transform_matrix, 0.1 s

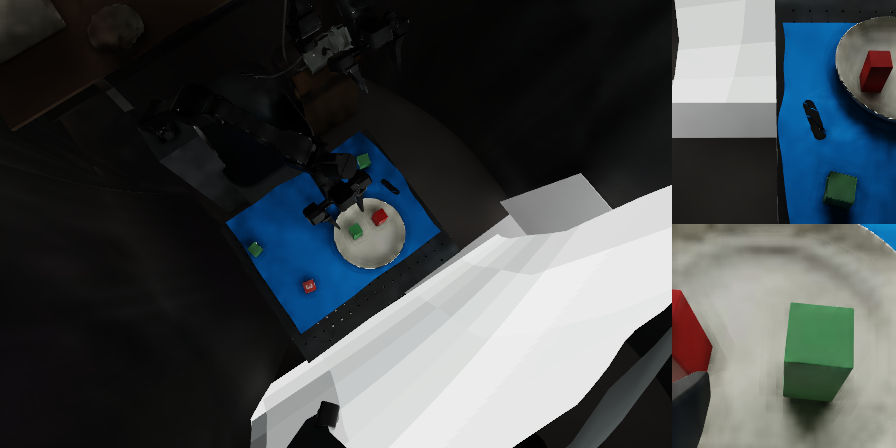R 542 28 82, 74 3 -67, 4 -100 0, 73. L 352 244 281, 78 -2 -63, -2 -100 1, 86. Camera 681 -114 1046, -15 10 -98, 58 82 0
right matrix: 0.669 0.040 0.743 0.542 0.030 -0.999 0.027 0.028 0.743 0.005 -0.669 0.082; gripper: 0.073
left matrix: 0.626 -0.016 0.780 0.352 0.001 -1.000 -0.021 0.244 0.780 0.013 -0.625 0.281; gripper: 0.086

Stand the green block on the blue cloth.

right matrix: 0.669 0.041 0.742 0.550 0.031 -0.999 0.027 0.028 0.742 0.004 -0.670 0.076; gripper: 0.056
left matrix: 0.626 -0.016 0.780 0.352 0.000 -1.000 -0.021 0.244 0.780 0.013 -0.625 0.281
